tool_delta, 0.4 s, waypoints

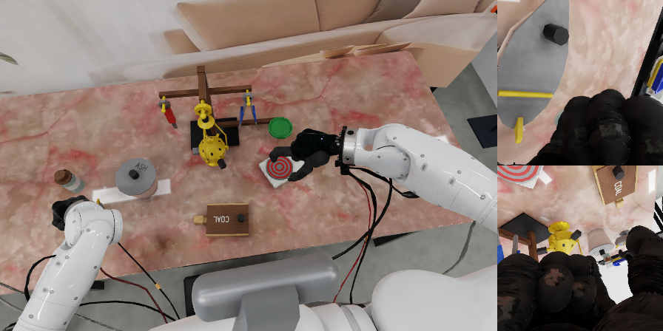R 92 684 301, -59 64 -49, 64 0 -77, 50, tips -1 -115 203, 1 -180 202, 8 -122 130, 21 -121 123, 31 -118 111. L -480 823 185, -13 97 -20, -83 0 55, 88, tips -46 90 190, -40 203 196, -1 122 125, 9 123 120, 18 125 100. Camera 914, 0 91 41, 100 0 0

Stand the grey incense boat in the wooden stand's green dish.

R500500500500500500502t500500500i500500500l500500500 L505499535501501500501t500500500i500500500r500500500l500500500
